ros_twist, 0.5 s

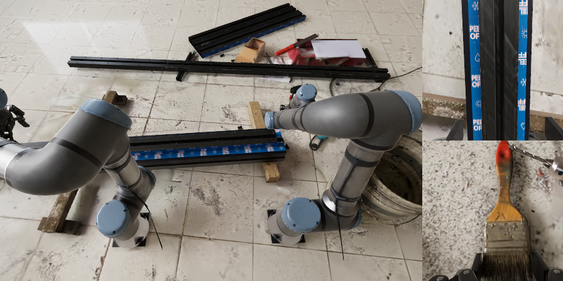R 579 -458 23, 34 -9 -94, -27 -96 0, 57. L 295 702 300, 0 0 -100, 100 6 0, 88. Camera -184 -25 1021, 52 0 -85, -2 -100 -2

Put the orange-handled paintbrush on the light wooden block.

right_twist: {linear: {x: -0.028, y: 0.182, z: 0.123}, angular: {x: 0.00, y: 0.00, z: 0.32}}
right_gripper: {position: 0.017}
left_twist: {linear: {x: 0.000, y: 0.000, z: 0.000}, angular: {x: 0.00, y: 0.00, z: 0.00}}
left_gripper: {position: 0.088}
